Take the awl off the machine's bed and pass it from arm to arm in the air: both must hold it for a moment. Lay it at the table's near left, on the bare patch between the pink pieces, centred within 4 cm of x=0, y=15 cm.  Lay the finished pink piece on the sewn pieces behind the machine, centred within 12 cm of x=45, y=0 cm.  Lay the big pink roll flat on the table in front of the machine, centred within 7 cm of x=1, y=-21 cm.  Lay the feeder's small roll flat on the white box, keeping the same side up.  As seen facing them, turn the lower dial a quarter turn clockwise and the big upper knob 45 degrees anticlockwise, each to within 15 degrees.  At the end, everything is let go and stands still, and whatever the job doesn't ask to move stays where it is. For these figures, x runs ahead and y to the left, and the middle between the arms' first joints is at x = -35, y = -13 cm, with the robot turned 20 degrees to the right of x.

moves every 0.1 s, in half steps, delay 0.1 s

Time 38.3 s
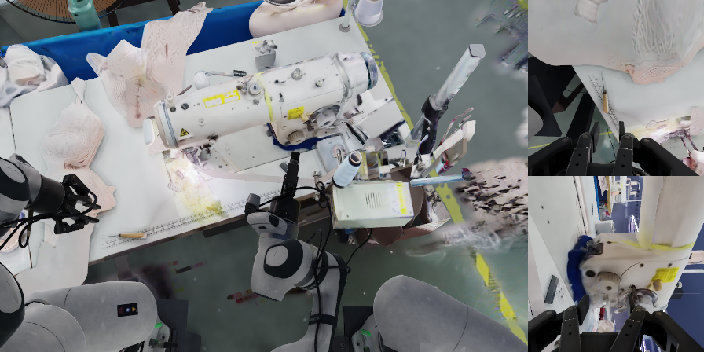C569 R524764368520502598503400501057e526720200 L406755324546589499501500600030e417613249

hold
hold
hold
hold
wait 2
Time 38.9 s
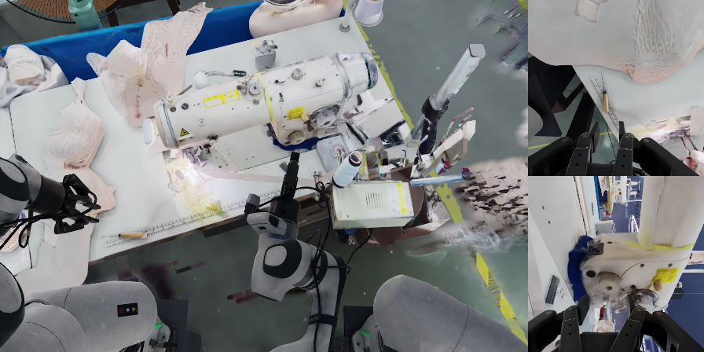C569 R524764367520502598503400501057e525719200 L406755324546589499501500600030e417613249

hold
R502500510
R502500518
R506502544
R508506562
R509506563
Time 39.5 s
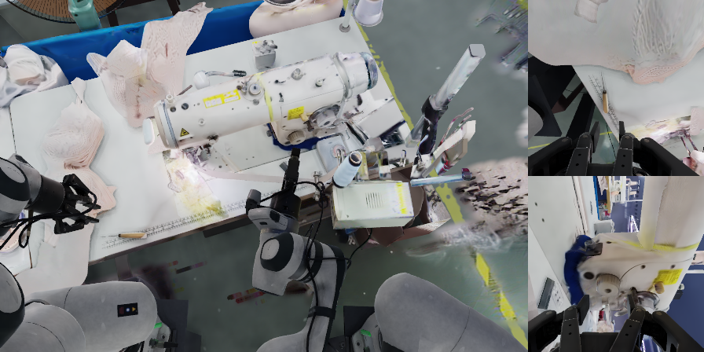C569 R525764372520502598503400501057e521718205 L406755324546589499501500600030e417613249

R506506552
R501502525
R500498514
R502500507
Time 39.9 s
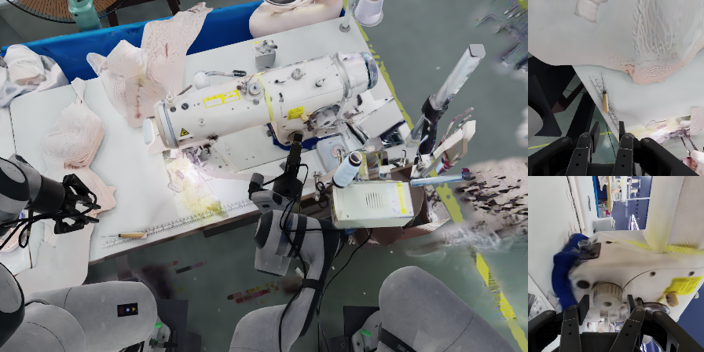C569 R526765381520502598503400501057e512717216 L406755324546589499501500600030e417613249

R502502504e492490509
R503500503500500500460e489484509
R501500501500500500460
R500500503500500500460
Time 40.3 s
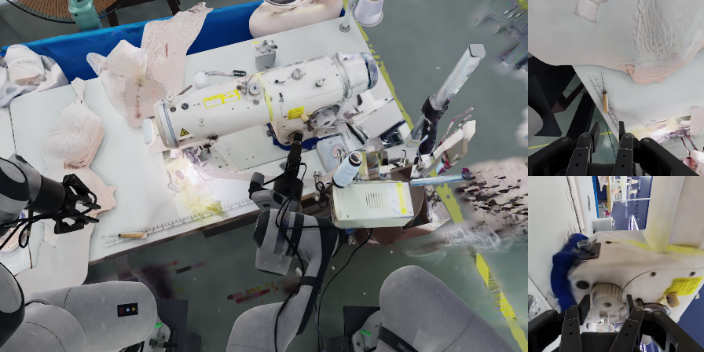C569 R526765382520502598503400501050e511715217 L406755324546589499501500600030e417613249

R500500503500500500460e495492506
R502498504501500501460e495494506
R502498504501500501460
R502498504500500503460
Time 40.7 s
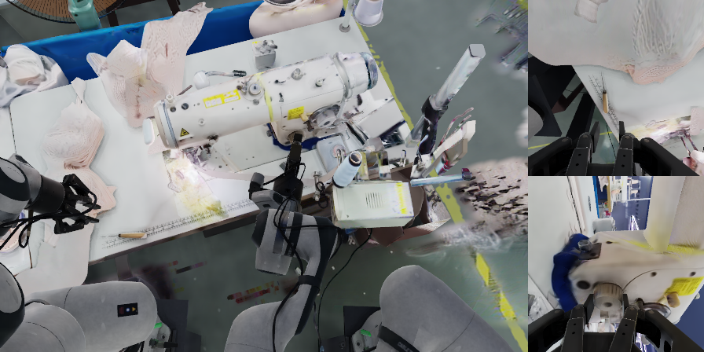C569 R526765381520502598503400502044e510714217 L406755324546589499501500600030e417613249

R502498504500500506490
R502498504496500513490e486478512
R502498504495500517490e486476515
R502500504492502520490
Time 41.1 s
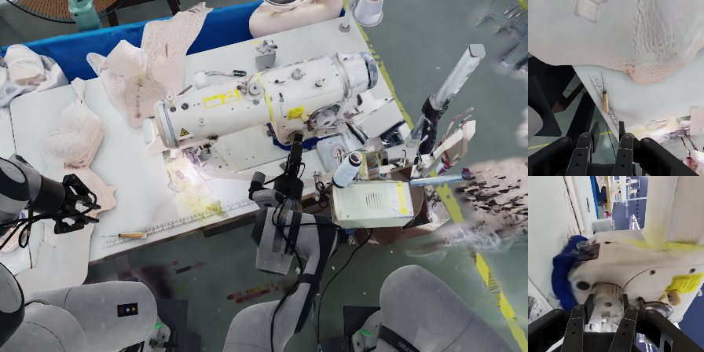C569 R526765381520505598510401503044e509714217 L406755324546589499501500600030e417613249

R502500504492502520490
R502500504494500521490
R500500503494498521490
R500500503494498521490e487494520
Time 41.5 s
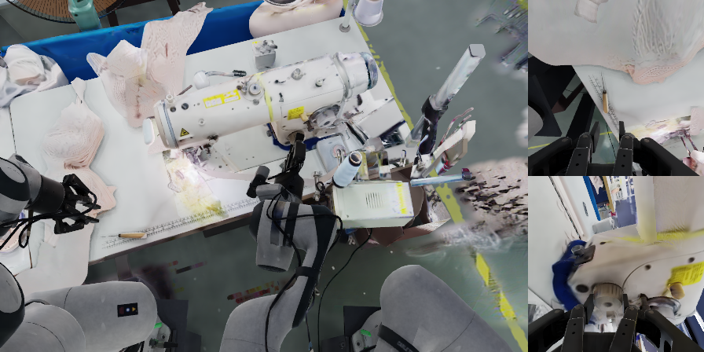C569 R526765381519513597525404508044e508712219 L406755324546589499501500600030e417613249

R502500504492500523490e469442534
R500502503488500527490
R500502503488500530490
R500502503487500534490
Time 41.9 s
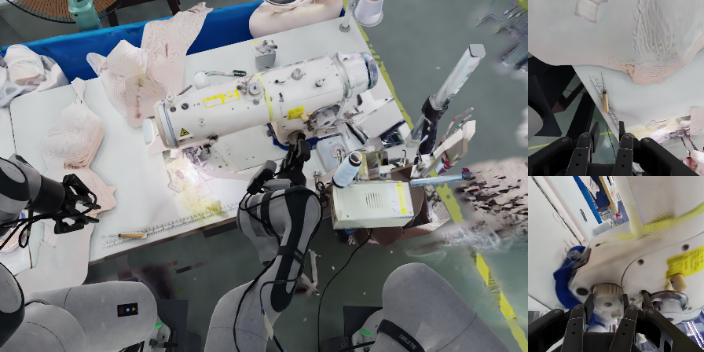C569 R526765381516522596542410513044e504701225 L406755324546589499501500600030e417613249

R500502503487498537490e490314589
R500504503489498536490e508324595
R500504503488498533490
R499504501491500522490
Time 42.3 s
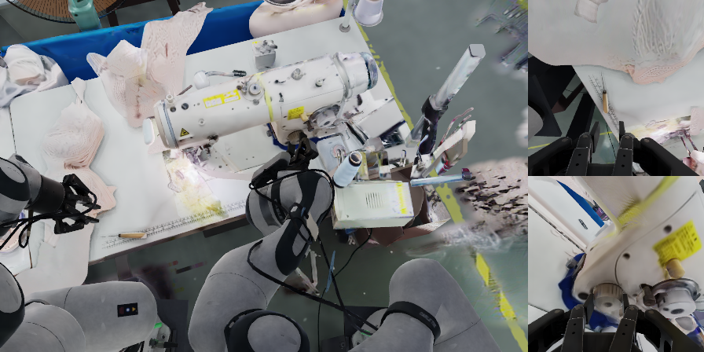C569 R526765381509533594564426520044e502669240 L406755324546589499501500600030e417613249

R499504501496498513490e518446542
R500504503e514464532
R500504503
R499504501
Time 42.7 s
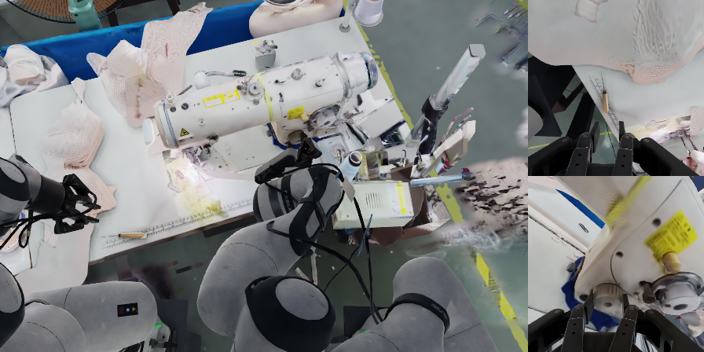C569 R526765381506536593570432522044e506657248 L406755324546589499501500600030e417613249

R499504501
R500504503
R500504503
R500504503
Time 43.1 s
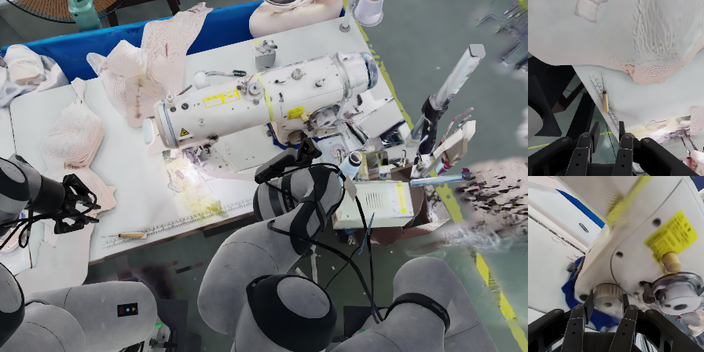C569 R526765381506536593570432522044e506656248 L406755324546589499501500600030e417613249

R499504501
R499504501500500500514
R499504501500500500510
R499504501500500500510e508480521
R499504501497498500505e511478521
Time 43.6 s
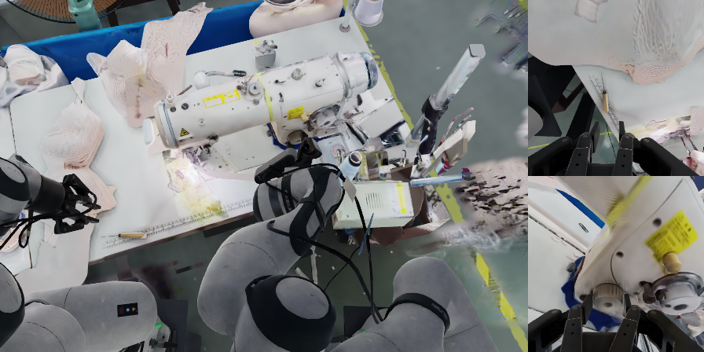C569 R526766381506536593570432522051e506657248 L406755324546589499501500600030e417613249

R501498501500500494500
R503496500504500487500
R494502495510498474500e489524479
R497500494513498463500e485540469
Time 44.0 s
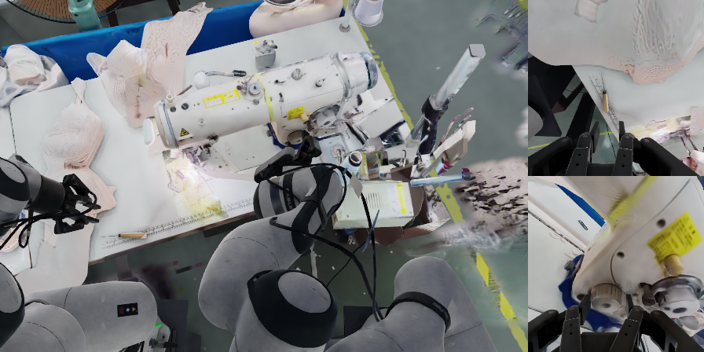C569 R526766382508534594564427522054e505657249 L406755324546589499501500600030e417613249

R503498500515502457500
R500498500517502453500
R494502495518500451500
R500500494518500451500
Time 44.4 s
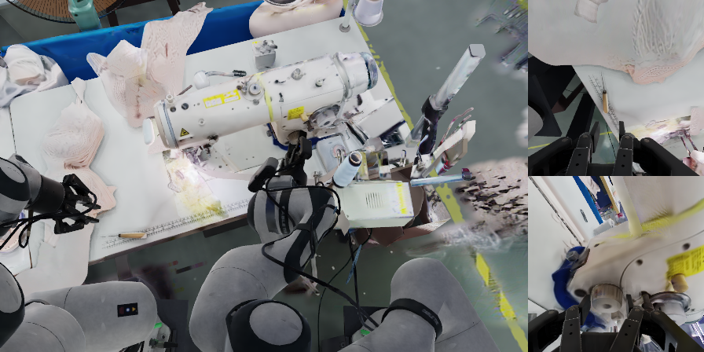C569 R526765382516520597537408513054e502670241 L406755324546589499501500600030e417613249

R503496500515502457500 L493500499501508501500
R501498501513502463500 L487500499502516504500
R500500500508502474500 L467500497502532507500
R501500499507502484500 L455498496505546510500
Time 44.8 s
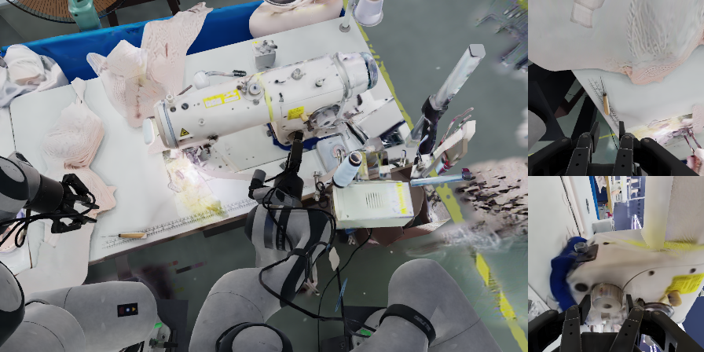C569 R526765382520505598508400503054e500681235 L404754324544590497511498599030e417613250

R501500499503502494500 L443496496506554511506
L442496495506558511506
R503500497499500499460 L440498494505558513508
R501500499499500499460 L439500495505558513500
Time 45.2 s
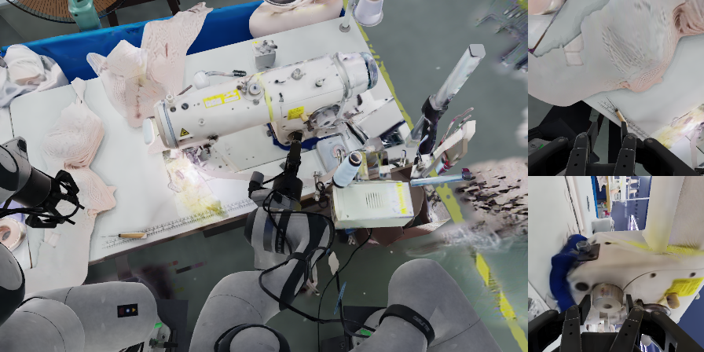C569 R526765382520502598504400501053e500682235 L393754324533594486549495587037e416612254

R501500499500500500460 L443500493508560512506
R501496496500500500460 L442502495508558512500
R501496496500500500460 L443506493508558512505
R501496496500500500460 L442508492508558512500
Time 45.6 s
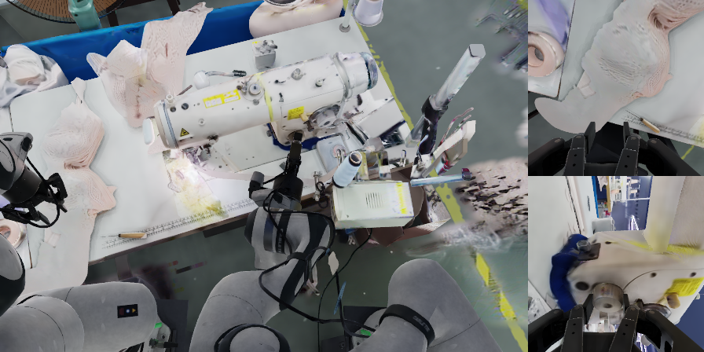C569 R526765382520502598504400501045e500682235 L381754323517597481582497557043e416612256

R501496496499500504490 L443512491509554508500
R501496496497500509490 L444516489511552502500
R501498496494500521490 L443520491511552500500
R501498496491500530490 L443522491511550500500
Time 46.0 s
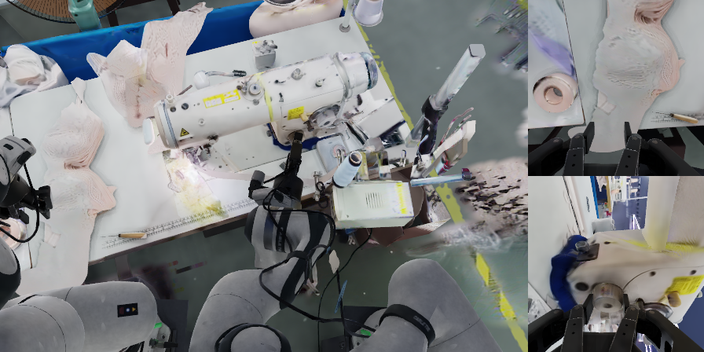C569 R526765382520505598509400503045e500681235 L370756322505599484598498519045e415612256

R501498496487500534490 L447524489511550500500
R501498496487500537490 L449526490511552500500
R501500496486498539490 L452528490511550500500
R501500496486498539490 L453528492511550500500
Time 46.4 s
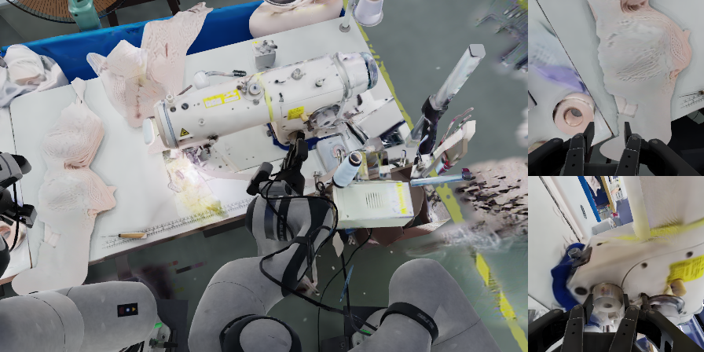C569 R526765382518518597535407511045e501673238 L359760320501600492598498480045e412612259

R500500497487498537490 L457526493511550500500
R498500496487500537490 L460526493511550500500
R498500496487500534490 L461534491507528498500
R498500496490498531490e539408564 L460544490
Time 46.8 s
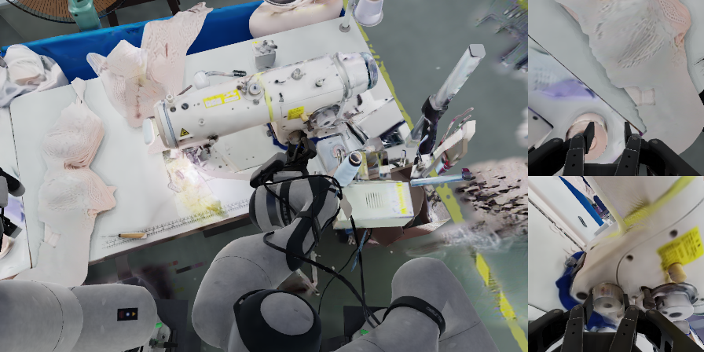C569 R526765382511531595559422519045e504661246 L351766319500600500586500448045e410613267

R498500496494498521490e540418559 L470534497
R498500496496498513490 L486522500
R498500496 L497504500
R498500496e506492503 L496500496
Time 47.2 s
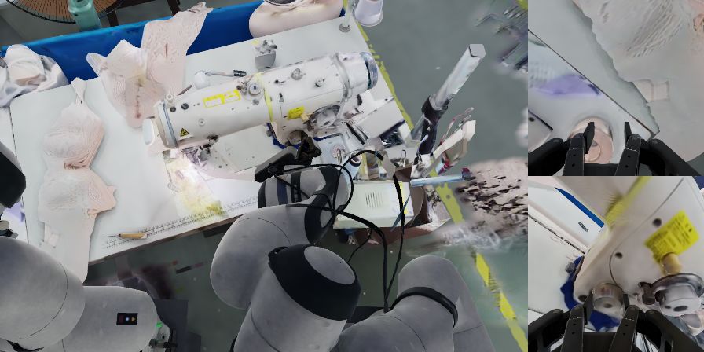C569 R526765382506537593570432522045e510648256 L346772318500600500585500447045e410616282

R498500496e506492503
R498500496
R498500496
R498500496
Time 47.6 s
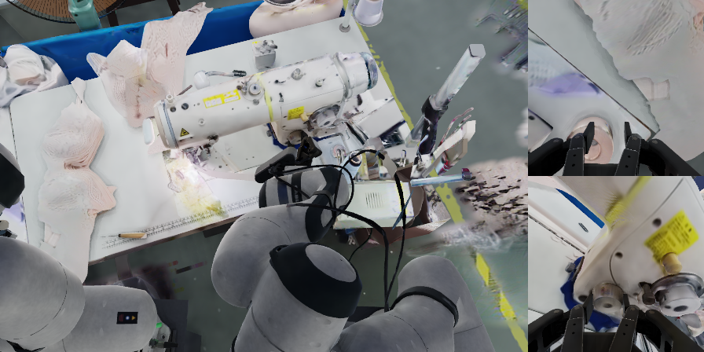C569 R526765382506536593569432522045e511648256 L346772317500600500585500447045e410616281

R498500496
R498500496
R498500496500500500514 L491500492
R498500496500500500509 L483500486
R498500496500500500509e521472522 L466500471
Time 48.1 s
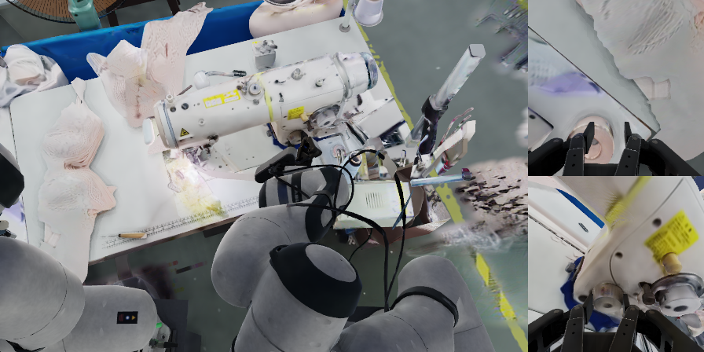C569 R526765382506536593569432522047e511647257 L345771317500600500585500447045e409616282

Re525468529 L458500463
R500492494 L464500469
R497492486 L478502482
R477480451 L494502495
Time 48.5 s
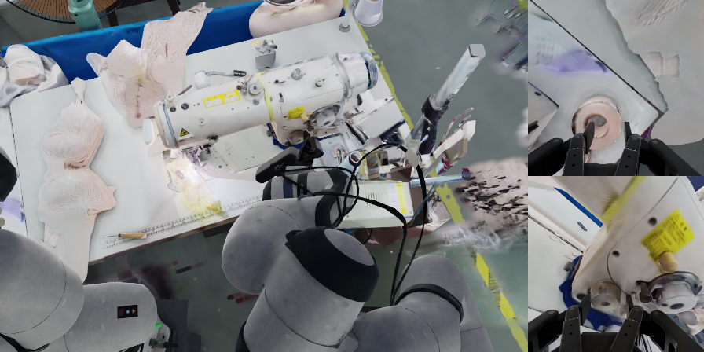C569 R526765381506537593570432522054e515642259 L338771310500600500585500447045e407616283

R478468433e548446457 L497502497
R481462430e561434461
R484464438
R489474459
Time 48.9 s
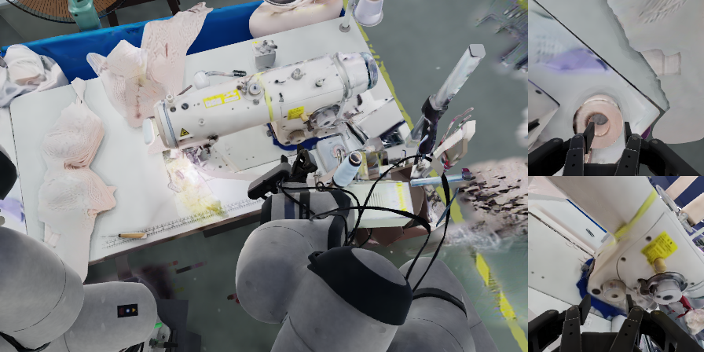C569 R522759369505537593570432523054e522634251 L337771310500600500585500447045e407617283

R489484471
R500492489
R501496499
hold
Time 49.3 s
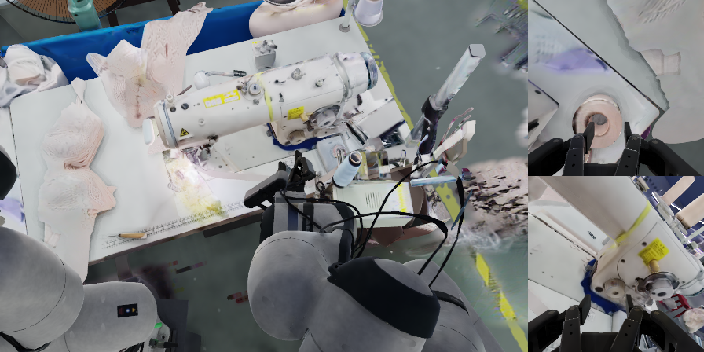C569 R520756364506536593570432522054e526630248 L337771310500600500585500447045e407617283

hold
hold
hold
hold
hold
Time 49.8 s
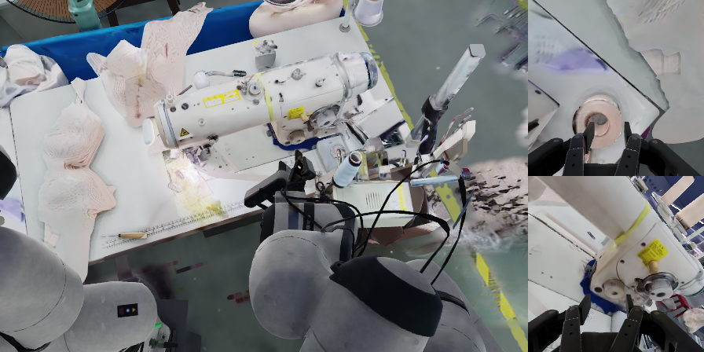C569 R520756364506536593570432522054e527630248 L337771310500600500585500447045e407617283

hold
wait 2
L501508501
L503516503
L501530501
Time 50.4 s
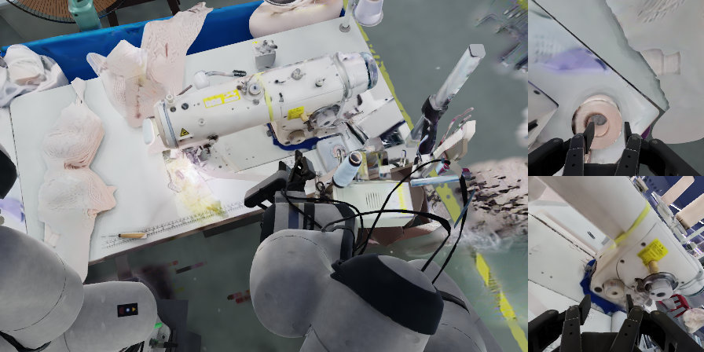C569 R520756364506536593570432522054e527630248 L337772310500600500585500447045e407617285

L500536503
L499538501
L499534504
L497522503
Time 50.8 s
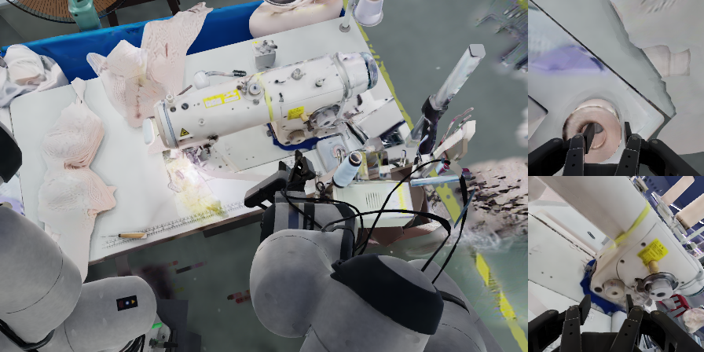C569 R520756364506536593570432522054e527630248 L338779310500600499585499447045e404621292

L497514500
L499504501
hold
L499500501499500501460
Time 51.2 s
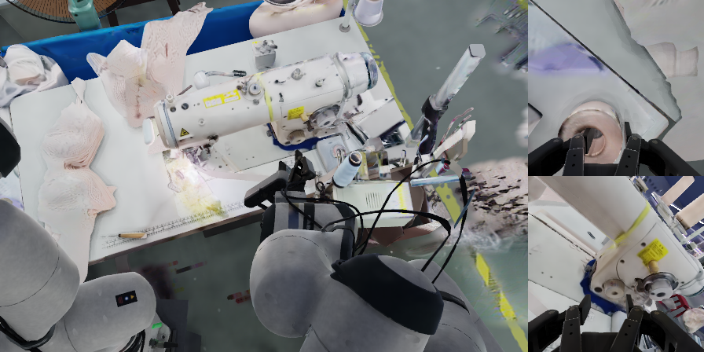C569 R520756364506536593570432522054e527630248 L338782310501600500585499447045e402623295

L499500501499498501460
L500500500500498500460
L499500499500500500467
L499500499500500500472
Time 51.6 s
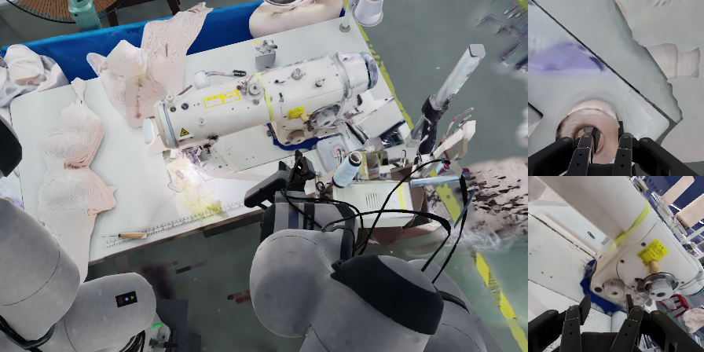C569 R520756364506536593570432522054e527630248 L338782310500600499585500447028e402623295

L500500500500500500472
L501500501500500500472
hold
R501490499496502502500 L501492501
R503480497493504502500 L501482501
R508452494486508503500 L510460504
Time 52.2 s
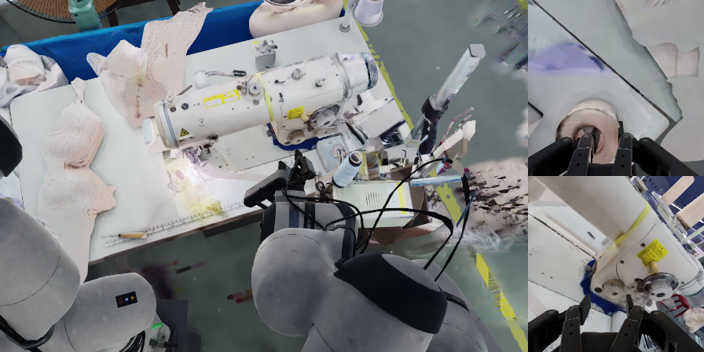C569 R520755364506537593570432523054e530628249 L338782310500600499585500447028e403622294

R511432491482512505500 L519446506
R515418487476516505500 L547444517
R519410488475518507500 L570452524
R519400488473516511500e513518348 L592446531500508500490
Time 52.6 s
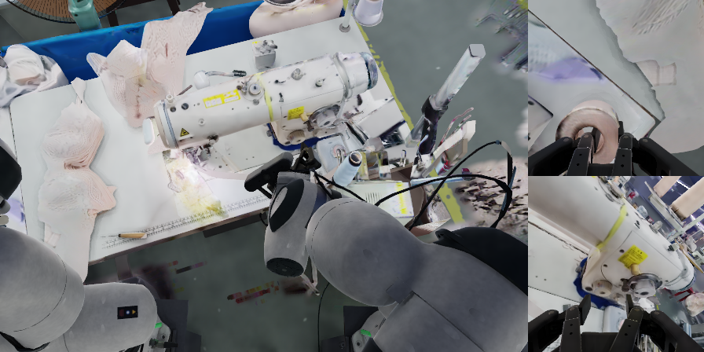C569 R523745363513548587573437524054e549617251 L344772313500600499585500447028e408616280

R517392491471516517500e532516363 L594434528500516500490
R524412495469512518500e570496425 L601416526500526500490e523500303
R531438499465510517500e603476481 L613406529500532503490e540516313
R530444500465506520500e617474497 L614418527500530503490
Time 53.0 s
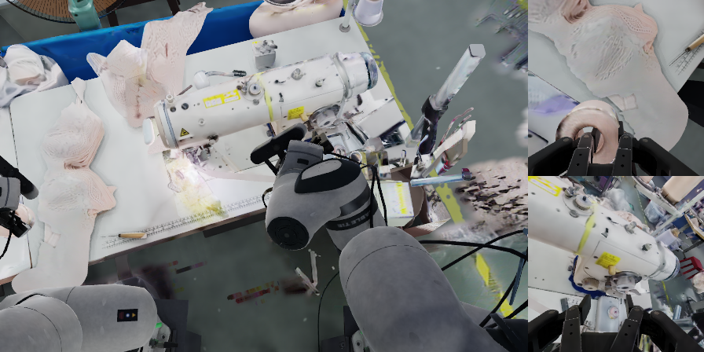C569 R528729362517563575580447527054e556618233 L364758320501600500576499435028e411614249

R533446500467506518500e617480500 L613436529500530503490
R537452499467506518500e609488500 L616446531500530503490
R533454500468506517500 L616448531500528500490
R530452503472506515500 L619456531499528499490
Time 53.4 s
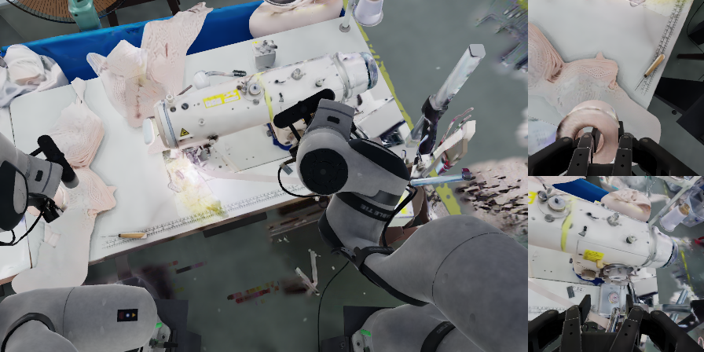C569 R536720363512581558587464533054e576614234 L388745326499600500559500419028e415620226

R531450502472506515500 L623458535500528500490
R530452503474504516500 L624466531500528500490
R531452505474504516500 L620470527500528500490
R531452505474506516500 L621482520500520500490
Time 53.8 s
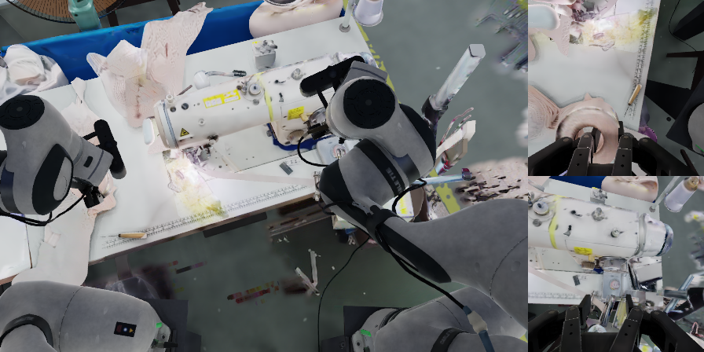C569 R544711364506591540592479534054e587614235 L413738333500600500540500408028e410622223

R528452505472506515500 L627490517500512500490
R526456508475506515500 L632510508499500501490
R522462509479504513500 L633520504500492500490
R513474507486502509500 L630534501501492501490
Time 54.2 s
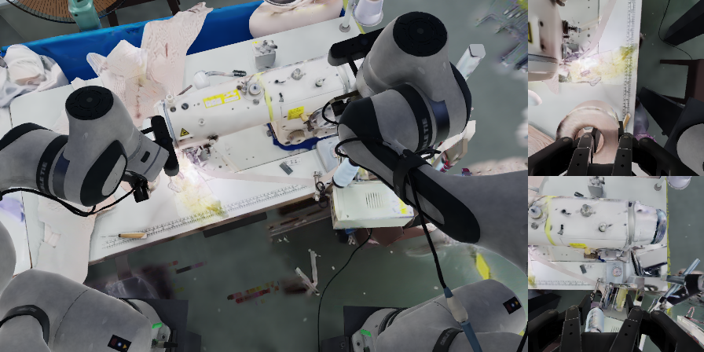C569 R551703365498598522595495532054e590614238 L440737335500600500534500406028e408619232

R506482503492502506500 L627538501500492500490
R496490502 L618554511500494500490
R496492502 L614564519
R496494502 L604580529
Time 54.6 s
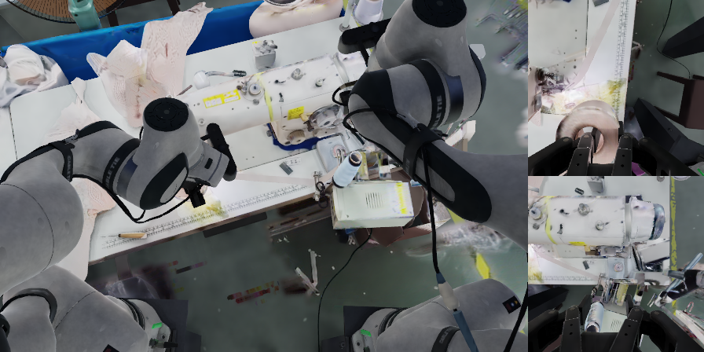C569 R553701365496599516595499531054e590614241 L466747336500600499539500408028e417613251

R496494502 L602584532
R496494502 L596586538
R497496500 L595588536
L565576525
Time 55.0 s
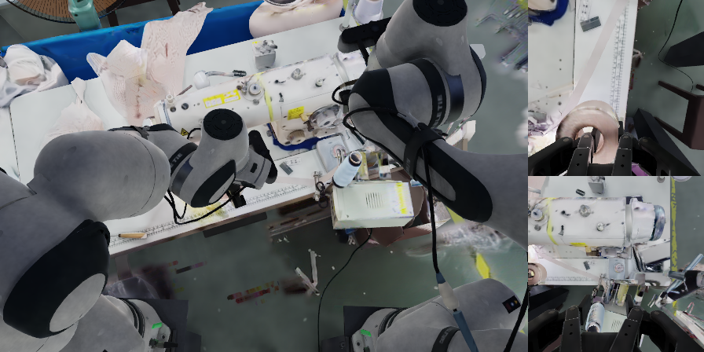C569 R553700365495598517595500531054e590614241 L486765341499600500539500408028e437614276

L536564514
L507548507
L502540504
L503530503
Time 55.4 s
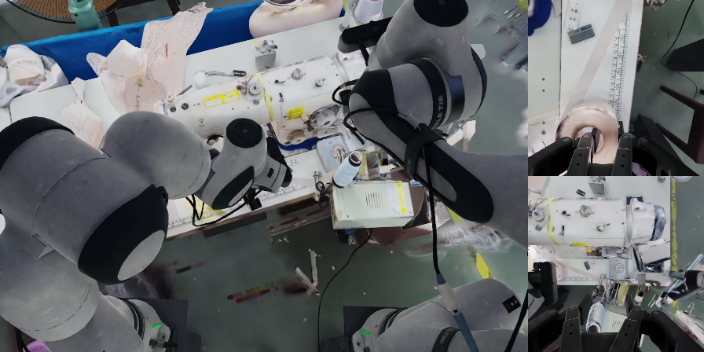C569 R552700365495598517595500531054e591614241 L493778344499600499539500408028e449620289

L503518503
L503504503
hold
hold
